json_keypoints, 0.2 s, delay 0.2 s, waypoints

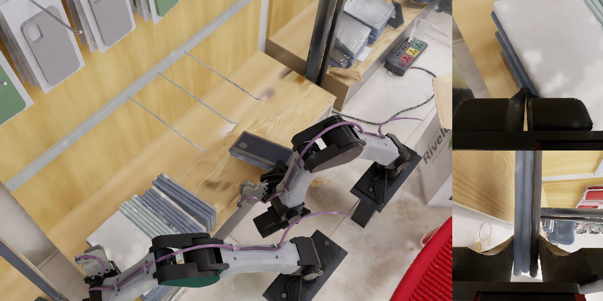R 250 -28 79, 84 -48 -25, 13 -28 95, 34. L 383 500 64, 73 -49 -48, -45 -87 19, 0. Camera -104 596 1274, 36 -40 -84, -75 -67 0
{"right": {"points": [149.3, 29.5, 109.1, 246.7, -20.5, 52.9, 253.5, -35.8, 104.6]}, "left": {"points": [295.2, 558.0, 121.2, 378.6, 491.1, 65.9, 387.7, 508.5, 62.2]}}

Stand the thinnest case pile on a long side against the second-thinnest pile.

{"right": {"points": [146.6, 56.8, 157.0, 247.9, 16.6, 105.6, 249.6, 5.2, 121.9]}, "left": {"points": [295.4, 558.7, 121.9, 378.3, 491.3, 66.2, 387.5, 508.7, 62.5]}}
